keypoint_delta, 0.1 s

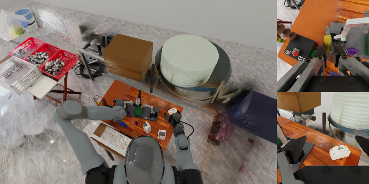R 238 1194 645, -12 26 96, 99 -1 12, 98. L -190 1195 686, -11 78 61, 99 16 -3, 14. Camera 1338, -2 82 57, 100 2 0

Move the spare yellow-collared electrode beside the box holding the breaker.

L506496487486497501514502500
